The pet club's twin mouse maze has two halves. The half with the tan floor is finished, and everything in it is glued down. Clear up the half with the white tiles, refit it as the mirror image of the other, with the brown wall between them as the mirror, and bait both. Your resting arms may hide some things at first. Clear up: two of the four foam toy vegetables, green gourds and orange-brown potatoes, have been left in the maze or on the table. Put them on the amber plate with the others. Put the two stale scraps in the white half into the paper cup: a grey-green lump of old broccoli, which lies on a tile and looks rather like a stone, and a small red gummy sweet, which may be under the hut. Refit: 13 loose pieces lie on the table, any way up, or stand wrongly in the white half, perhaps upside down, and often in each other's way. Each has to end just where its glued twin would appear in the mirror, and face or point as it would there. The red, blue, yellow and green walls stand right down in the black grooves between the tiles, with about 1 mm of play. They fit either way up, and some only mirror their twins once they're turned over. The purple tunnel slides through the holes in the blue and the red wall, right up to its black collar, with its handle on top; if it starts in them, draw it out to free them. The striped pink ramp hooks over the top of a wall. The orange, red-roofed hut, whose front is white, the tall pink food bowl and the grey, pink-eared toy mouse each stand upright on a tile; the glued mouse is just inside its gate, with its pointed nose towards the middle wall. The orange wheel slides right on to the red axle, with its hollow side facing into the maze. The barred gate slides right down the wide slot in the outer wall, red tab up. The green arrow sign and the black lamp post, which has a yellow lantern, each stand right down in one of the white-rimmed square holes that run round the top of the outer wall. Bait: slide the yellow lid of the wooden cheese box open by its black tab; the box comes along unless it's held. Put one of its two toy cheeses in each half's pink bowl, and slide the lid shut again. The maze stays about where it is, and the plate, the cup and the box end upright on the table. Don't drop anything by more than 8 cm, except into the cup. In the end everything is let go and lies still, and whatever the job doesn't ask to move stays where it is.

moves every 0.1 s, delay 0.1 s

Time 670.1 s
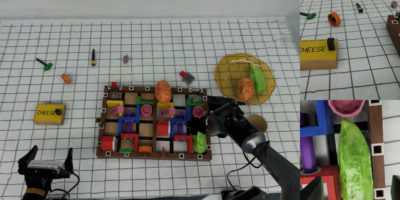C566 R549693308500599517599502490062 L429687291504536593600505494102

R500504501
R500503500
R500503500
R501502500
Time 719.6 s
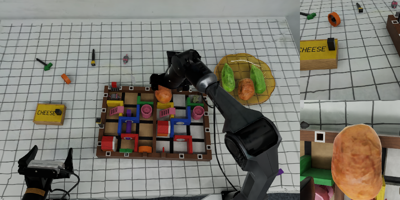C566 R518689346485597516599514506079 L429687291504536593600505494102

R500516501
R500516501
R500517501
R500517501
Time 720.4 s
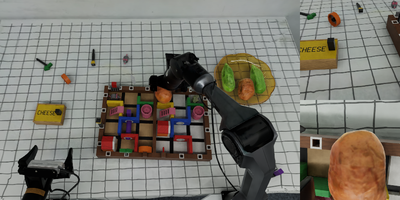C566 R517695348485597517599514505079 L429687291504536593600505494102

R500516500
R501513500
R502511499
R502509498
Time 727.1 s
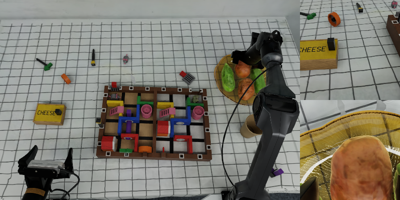C566 R602708384506597525597500477070 L429687291504536593600505494102

hold
hold
hold
hold
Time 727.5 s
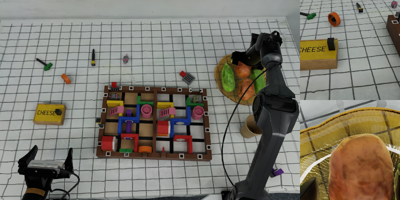C566 R602708384505597524597500477070 L429687291504536593600505494102

hold
R499488497
R498476494
R497464492501499499500
R495454491502498499500
R471463491500488498500
R447474491497477496500
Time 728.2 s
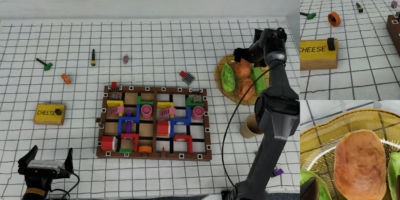C566 R601697382506596526598500478070 L429687291504536593600505494102

R427487487495467495461
R417495482493462494461
R419498475493461494474
R422497472494461494494
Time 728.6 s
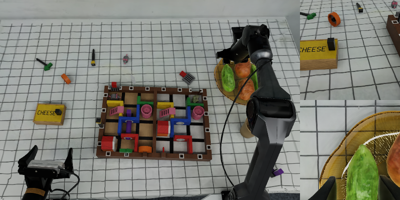C566 R572695376500598522598495521032 L429687291504536593600505494102

R427497467494461494500
R429496464494460494500
R433497459495460494500
R436497455495460494500
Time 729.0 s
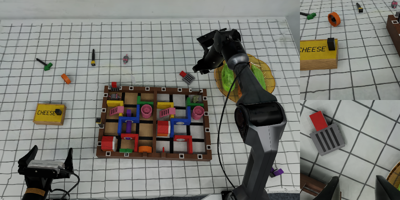C566 R552695366497599517582493556032 L429687291504536593600505494102

R440498451495460494500
R443498450496460494500
R448499447496459494500
R453499445496459494500
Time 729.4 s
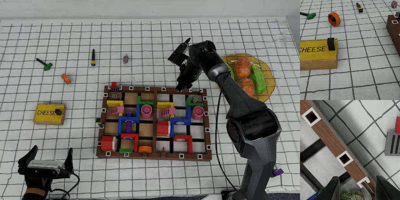C566 R533695350496599510550493586032 L429687291504536593600505494102

R459500444496460494500
R463501443496461494500
R476510458494471494500
R488519473493481493500
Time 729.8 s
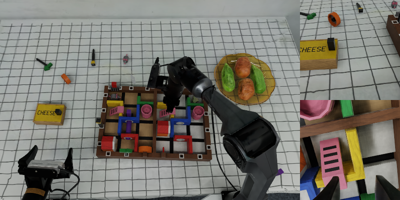C566 R520696332497600504511496599032 L429687291504536593600505494102

R498516487495491495500
R502511493497495496500
R503505495498497497500
R502503496499497497500
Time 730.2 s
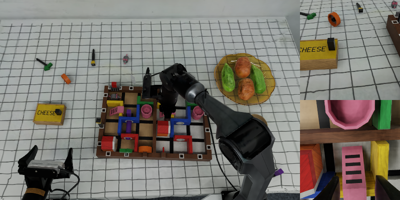C566 R519699330499600501505499600032 L429687291504536593600505494102

R503502497499497497500
R503502497499498497500
R502502497499498498500
R501502498
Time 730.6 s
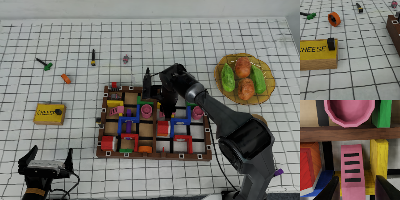C566 R519699330500600502504498600032 L429687291504536593600505494102

R501501498
R501501498
hold
hold
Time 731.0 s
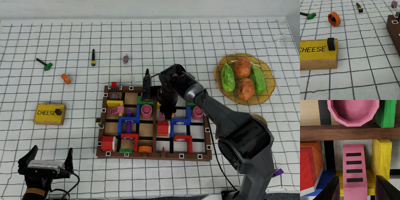C566 R519700330501600501503499600032 L429687291504536593600505494102

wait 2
R500508500500499500500
R500516499500498500500
R500522500
R499524503
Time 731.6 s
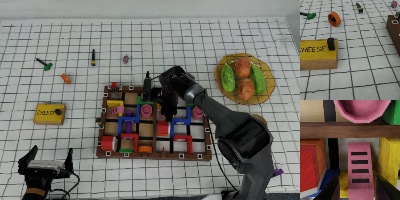C566 R520704328502600498502502600032 L429687291504536593600505494102

R497516505
R498508504
R499503503
R499501503
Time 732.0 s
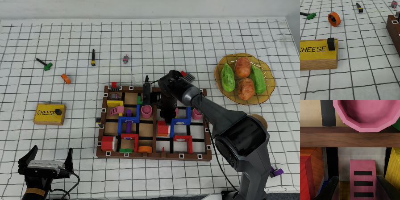C566 R520707328502600499501501600032 L429687291504536593600505494102

R499501504502500501468
R499501504502500501468
R499501503501500500483
R499500502
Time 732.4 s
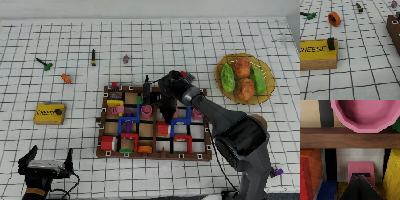C566 R520707328502600500501500600000 L429687291504536593600505494102

hold
hold
hold
hold
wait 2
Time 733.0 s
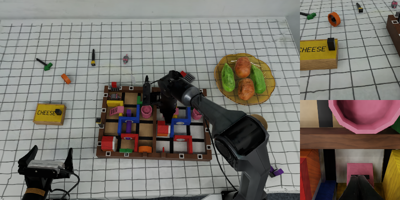C566 R520708329502600500501500600000 L429687291504536593600505494102

R499497500500500501531
R500495500500500501531
R500496500500500500522
R499496500
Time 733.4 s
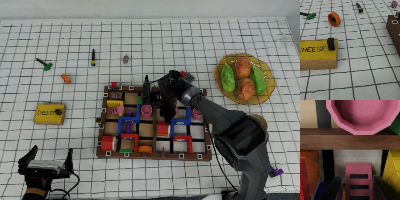C566 R520707329502600500501500600030 L429687291504536593600505494102

R500497500
R500497499
R501498498
R501498498
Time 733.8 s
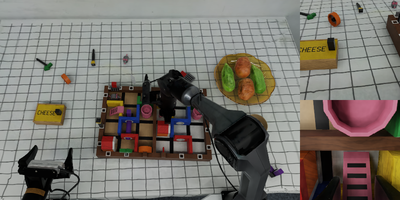C566 R519707329501600501501499600031 L429687291504536593600505494102

R501498499
hold
hold
hold
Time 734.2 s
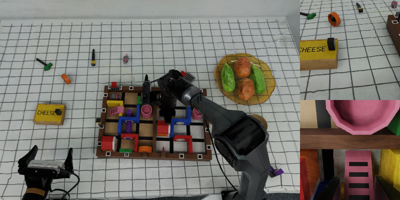C566 R520707329502600500501500600031 L429687291504536593600505494102

hold
R500487500 L508485502496506503460
R500475500 L516470505491512507460
R507461501504504503500 L529453514486520511460
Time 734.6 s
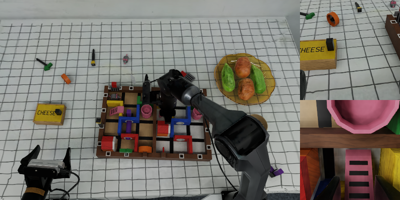C566 R520702329502600501501499600031 L432681292510541590599507486062

R515453502507509506500 L538446523483525515463
R533451503510520509500 L546451533482529516476
R549454502509529510500 L552458539483531517491
R557459497509535512500 L560471542484532514500
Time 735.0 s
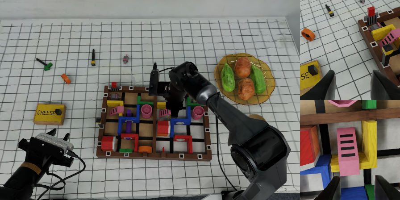C566 R531685330495599512521489597031 L446663303527561575587518454032

R557463493509536513500 L564480543484531513500
R553467489510536514500 L568493542485531512500
R551469487511536514500 L570501540486531512500
R548472483512536514500 L572513535487530510500
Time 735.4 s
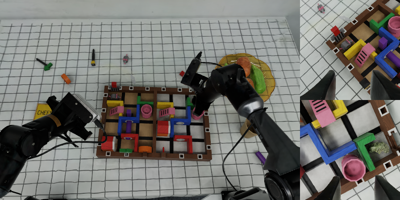C566 R548674327490597524555485582031 L464660317538575555567519428032

R547474480513536514500 L573521531487530510500
R544478477514536514500 L573528524488529509500
R541481475514535514500 L573534519489529508500
R538485473514535514500 L571541511489528507500
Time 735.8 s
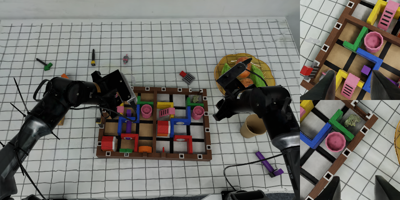C566 R564665320490590542584485552031 L487668329543585531539513409032

R535488472515535514500 L570545506490528506500
R531492471516534514500 L565550499490527505500
R528494471516534513500 L561553494491526505500
R521497477514528511500 L543549492493519503500
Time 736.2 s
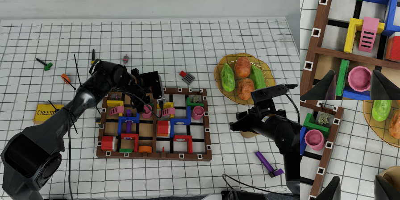C566 R576661308499580559599493510031 L510687332543590507507504400032

R516498483512522509500 L526543491495512502500
R509499493508513506500 L512525493497506500500
R504500500505507503500 L507510497499503499500
R501500503503503502500 L505503497
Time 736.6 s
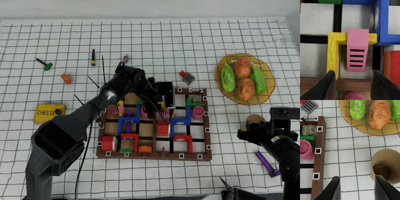C566 R579661304504576565600498496031 L513695331542591501500501400032

R501500504502502501500 L504501497
R501501503 L503501496
R501501503 L503501497
R501501503 L503501497
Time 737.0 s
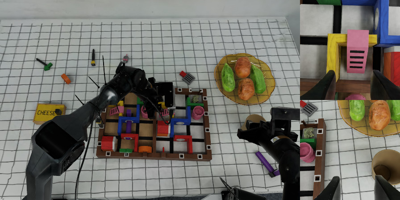C566 R579660304504575566600499495031 L514695331542591501500501400032

R501500502 L502501498
hold
hold
hold
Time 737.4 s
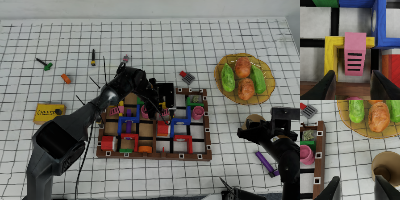C566 R579660305504574567600499494031 L515696330543590500499501400032

hold
L501503499
L502505499
L504508499499501500500
L503508498
L503509498
L504507499
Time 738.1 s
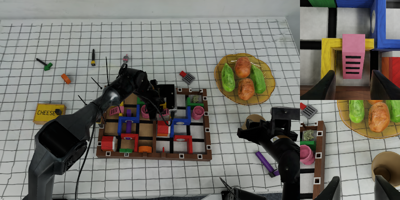C566 R579660305504574567600499494031 L516698330542591499498500400032

L504508499500501500500
L503508499
L503508499
L503508500
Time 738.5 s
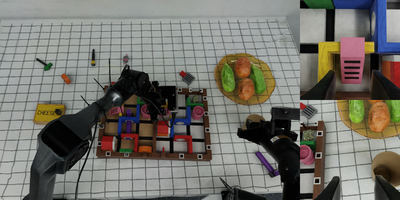C566 R579660305504574567600499494031 L517700330542591498498499400032

L504508500
L503507500
L503507500
L503508500
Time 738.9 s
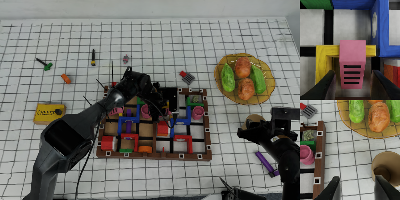C566 R579660305504574567600499494031 L518703330542591498497499400032

L503509499
L503508499
L503508499
L503508500
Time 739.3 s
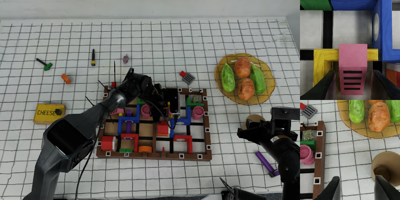C566 R579660305504574567600499494031 L519705330543591499497500400032

L503509500
L503507500
L502504500
hold
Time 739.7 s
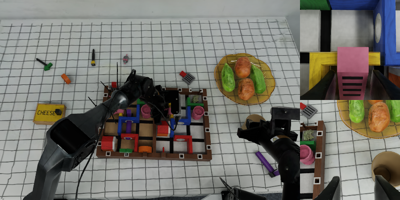C566 R579660305504574567600499494031 L520707329542591498497499400032

hold
hold
L500500500500500499468
L500500500500500499468
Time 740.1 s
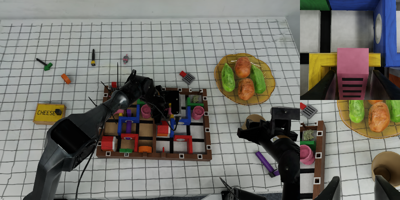C566 R579660305504574567600499494031 L520707330543590498497499400025

L499500500500500500476
L499501500500500500476
L498500500500500500476
hold
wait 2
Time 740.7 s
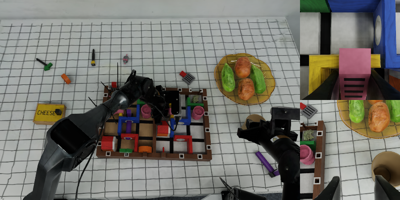C566 R579660305504574567600499494031 L520707330543590499497500400025

hold
L499492499
L500483499
L501465500501500500490
L502448502502499498490
L502436490504501500490
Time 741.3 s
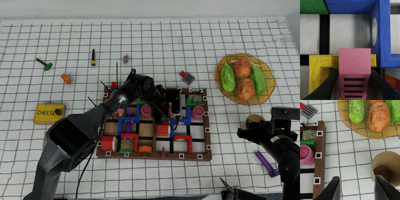C566 R579660305504574567600499494031 L521699329544590498497500400025

L501433477504503502490
L498447454505508506490
L496461438505511509490
L490476428506514511490
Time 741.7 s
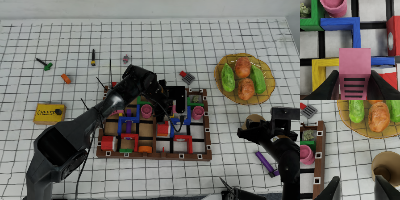C566 R579660305504574567600499494031 L521683315538592499488504401025

L485485426507515512490
L477490429508515512490
L472492431509515511490
L466501436510516511490
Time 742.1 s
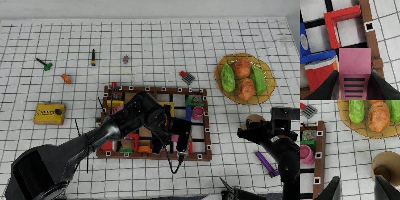C566 R579660305504574567600499494031 L514680290525597499469507405025

L463508440510516512490
L469530456508514512490
L478547471506510512490
L489561487503506511490
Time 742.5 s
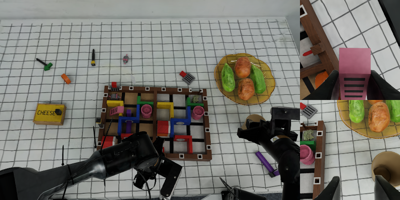C566 R579660305504574567600499494031 L504691274510599501453506412025

L495566496501502511490
L498558501500501509490
L498547501500500507490
L500526502500500503490
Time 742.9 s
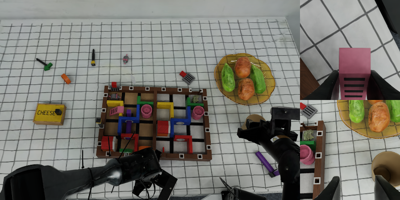C566 R579660305504574567600499494031 L501709272500600499452499412025

L502512502
L503503503
L502501503
L502501503
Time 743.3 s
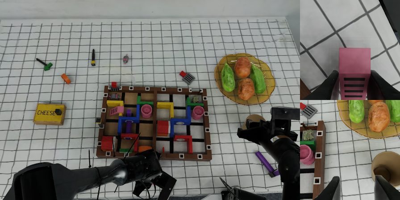C566 R579660305504574567600499494031 L502710272499600499452499412025

L502501502
L502500502
L502499502
L502498501
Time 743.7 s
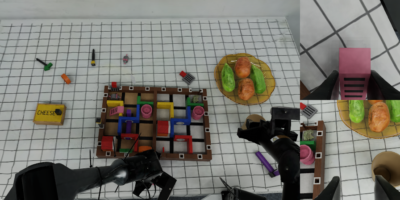C566 R579660305504574567600499494031 L502711273499600499452499413025

L502499501
hold
hold
hold
